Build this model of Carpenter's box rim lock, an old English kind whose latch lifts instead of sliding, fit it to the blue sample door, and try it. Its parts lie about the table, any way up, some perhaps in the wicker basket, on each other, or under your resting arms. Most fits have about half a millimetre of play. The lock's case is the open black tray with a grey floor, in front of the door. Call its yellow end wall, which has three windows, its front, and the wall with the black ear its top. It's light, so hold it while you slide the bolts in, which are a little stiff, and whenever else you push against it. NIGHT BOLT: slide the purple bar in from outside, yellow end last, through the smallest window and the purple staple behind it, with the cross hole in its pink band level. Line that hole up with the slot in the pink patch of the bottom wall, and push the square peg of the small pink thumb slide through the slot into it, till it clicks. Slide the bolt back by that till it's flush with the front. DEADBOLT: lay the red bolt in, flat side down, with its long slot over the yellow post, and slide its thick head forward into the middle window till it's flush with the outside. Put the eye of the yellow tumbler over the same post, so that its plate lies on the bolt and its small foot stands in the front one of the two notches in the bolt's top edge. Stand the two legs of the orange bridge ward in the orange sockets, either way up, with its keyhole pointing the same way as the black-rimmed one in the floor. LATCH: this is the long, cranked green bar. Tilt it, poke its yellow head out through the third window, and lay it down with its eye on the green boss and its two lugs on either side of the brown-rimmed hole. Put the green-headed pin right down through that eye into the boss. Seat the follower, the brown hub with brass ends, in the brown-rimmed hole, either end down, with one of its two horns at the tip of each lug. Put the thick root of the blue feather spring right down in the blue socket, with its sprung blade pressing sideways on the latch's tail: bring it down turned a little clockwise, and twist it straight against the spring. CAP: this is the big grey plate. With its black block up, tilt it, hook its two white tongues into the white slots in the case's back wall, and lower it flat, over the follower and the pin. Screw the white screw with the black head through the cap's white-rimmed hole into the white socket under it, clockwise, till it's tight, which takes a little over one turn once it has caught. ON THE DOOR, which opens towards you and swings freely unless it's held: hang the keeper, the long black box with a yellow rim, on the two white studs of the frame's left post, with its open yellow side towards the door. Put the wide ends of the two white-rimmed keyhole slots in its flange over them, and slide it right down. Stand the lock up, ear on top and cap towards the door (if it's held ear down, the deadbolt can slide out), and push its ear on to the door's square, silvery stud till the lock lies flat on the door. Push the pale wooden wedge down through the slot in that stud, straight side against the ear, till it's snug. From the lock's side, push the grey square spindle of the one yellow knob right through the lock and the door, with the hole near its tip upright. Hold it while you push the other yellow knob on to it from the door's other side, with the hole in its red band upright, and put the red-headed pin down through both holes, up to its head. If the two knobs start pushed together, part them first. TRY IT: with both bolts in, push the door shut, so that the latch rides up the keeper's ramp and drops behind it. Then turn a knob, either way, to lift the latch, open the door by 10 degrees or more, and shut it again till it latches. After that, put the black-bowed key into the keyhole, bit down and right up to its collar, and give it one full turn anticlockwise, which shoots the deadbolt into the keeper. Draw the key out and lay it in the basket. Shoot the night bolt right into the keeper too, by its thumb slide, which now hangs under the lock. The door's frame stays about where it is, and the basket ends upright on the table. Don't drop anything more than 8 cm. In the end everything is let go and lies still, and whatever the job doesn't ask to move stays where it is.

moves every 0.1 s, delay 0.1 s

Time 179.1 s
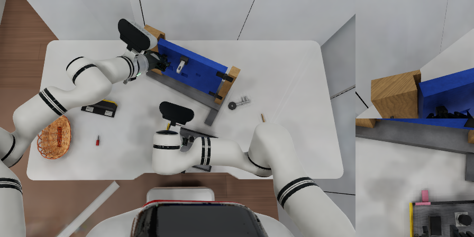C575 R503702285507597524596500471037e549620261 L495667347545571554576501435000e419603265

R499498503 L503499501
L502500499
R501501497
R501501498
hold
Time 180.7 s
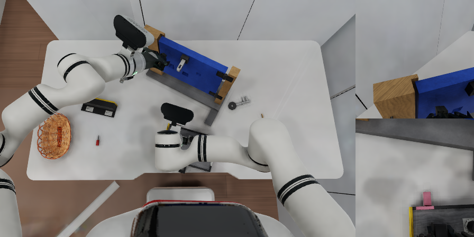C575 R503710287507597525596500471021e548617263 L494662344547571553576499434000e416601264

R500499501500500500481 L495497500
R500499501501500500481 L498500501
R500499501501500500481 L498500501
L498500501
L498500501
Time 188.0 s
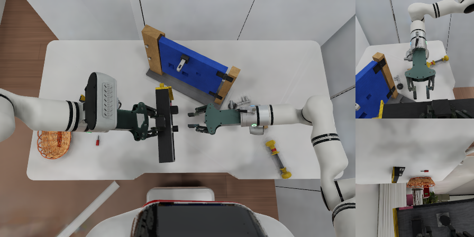C575 R512663291403526501499500400028e596630239 L491640286575565513508510401024e394601239

L459509542509483490490e504535459
L467508534506484491490e510533469
L483509526503485494490
L492510523501485496490
L507512519498484498490
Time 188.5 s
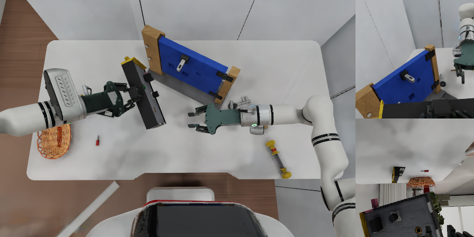C575 R512663291403526501499500400028e596630239 L476644306575551543538519410024e395614224

L515514518494481499490
L526514517493481502490
L531515519492479503490
L536515519492479504490e553536549
L539513519491479503490
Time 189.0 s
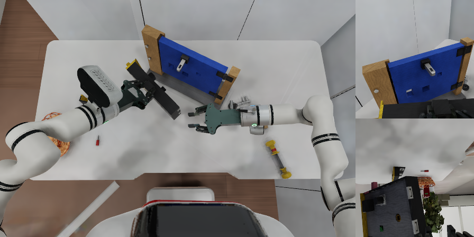C575 R512663291403526501499500400028e596630239 L485654315554560559571505430024e405622232

L537511516492482502490
L533510514493485502490
L524506518496491502490
L520501520499497501490e518487526
L510498514e504488516
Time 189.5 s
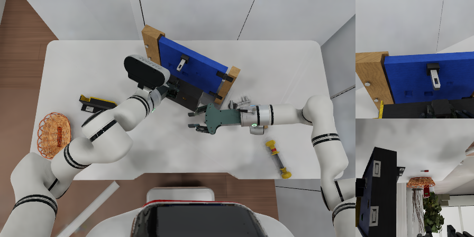C575 R512663291403526501499500400028e596630239 L501659323535570562588499452024e432629250

L502497505
hold
L498501501
L498501501
L498501501
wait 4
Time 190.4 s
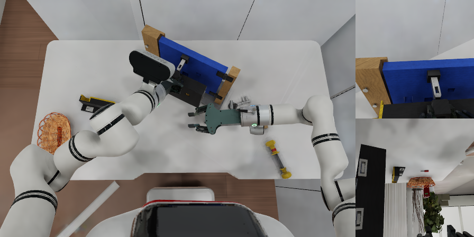C575 R512663291403526501499500400028e596630239 L502659325534570563588499453024e432627254

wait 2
L500499500
L500499500500501500490
L502499503
L503499505
L504498505e497492508
L505498504e496491508
L503498505
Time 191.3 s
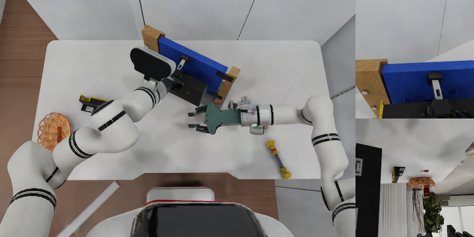C575 R512663291403526501499500400028e596630239 L503659327535570562588499452024e432625256

L503500505
L503500503
L501500502
hold
hold
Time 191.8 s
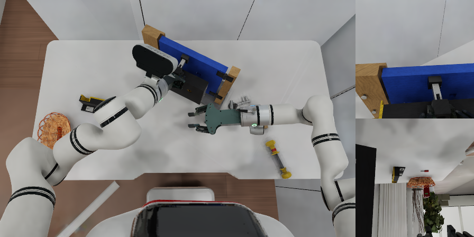C575 R512663291403526501499500400028e596630239 L504659329535570563588500452024e432624257

hold
L502500503
L503500506501501500490
L503500506
L503500505
L502500504
L502500504
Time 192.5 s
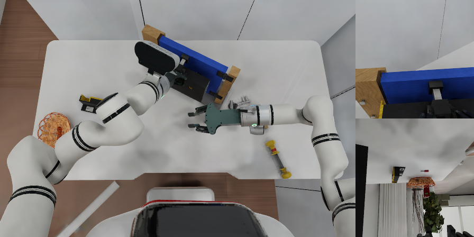C575 R512663291403526501499500400028e596630239 L505659331535569563587500451024e433623258

L502500505e501494506
L502500505e501493506
L501500502
hold
hold
